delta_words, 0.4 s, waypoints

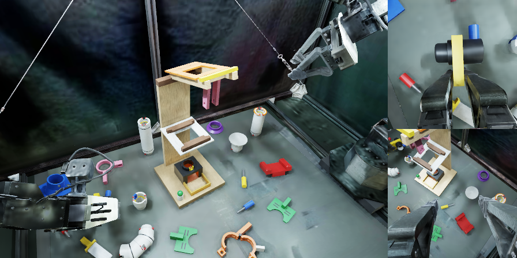R 209 270 487, -69 68 25, 34 1 94, 54. L -234 594 336, -4 86 50, 99 -2 11, 13. Camera 633, 1 67 74, 100 -1 0

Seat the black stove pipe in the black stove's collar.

R left 81 up 16 away 48 tipaway 15 ccw 7 tipleft 20 close 1 L right 97 up 41 near 36 tipaway 2 cw 11 tipright 17 close 13
